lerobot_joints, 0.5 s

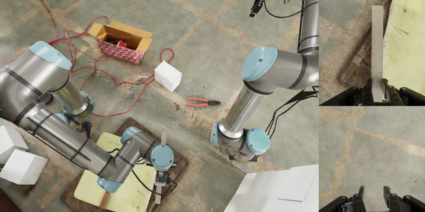R joints 80 -71 61 -80 -90 -83, 640 -453 362, 0 0 -100, -96 29 0, 42. L joints -30 -83 108 -115 -90 -118, -137 -33 154, 0 0 -100, 4 100 0, 24. Camera -221 -20 1099, 38 2 -93, 7 -100 1
{"right_j1.pos": 80.1, "right_j2.pos": -70.7, "right_j3.pos": 61.3, "right_j4.pos": -80.4, "right_j5.pos": -89.9, "right_j6.pos": -82.9, "right_grip.pos": 48, "left_j1.pos": -29.8, "left_j2.pos": -82.9, "left_j3.pos": 107.8, "left_j4.pos": -115.0, "left_j5.pos": -89.8, "left_j6.pos": -117.7, "left_grip.pos": 27}

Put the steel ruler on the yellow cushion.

{"right_j1.pos": 80.1, "right_j2.pos": -70.7, "right_j3.pos": 61.3, "right_j4.pos": -80.4, "right_j5.pos": -89.9, "right_j6.pos": -82.9, "right_grip.pos": 47, "left_j1.pos": -46.5, "left_j2.pos": -96.8, "left_j3.pos": 126.0, "left_j4.pos": -119.3, "left_j5.pos": -89.8, "left_j6.pos": -122.2, "left_grip.pos": 0}
